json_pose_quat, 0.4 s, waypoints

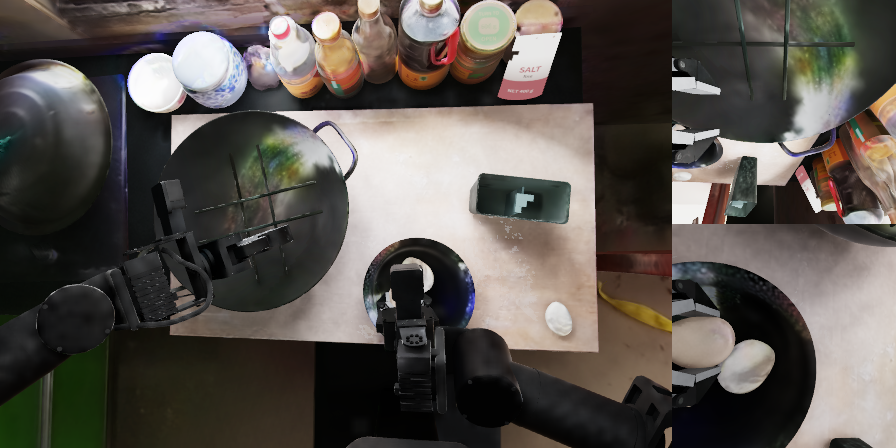R 184 8 48, 34 7 -94, 8 -100 -4, 49. L 294 210 163, 32 -63 -71, 12 -71 69, 35. Camera 280 12 871, 5 14 -99, 1 -99 -14
{"right": {"position": [0.184, 0.008, 0.048], "rotation": [0.028, -0.984, -0.036, -0.174], "gripper": 0.049}, "left": {"position": [0.294, 0.210, 0.163], "rotation": [0.359, 0.917, 0.117, 0.131], "gripper": 0.035}}

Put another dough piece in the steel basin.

{"right": {"position": [0.183, 0.009, 0.039], "rotation": [0.032, -0.984, -0.036, -0.172], "gripper": 0.062}}
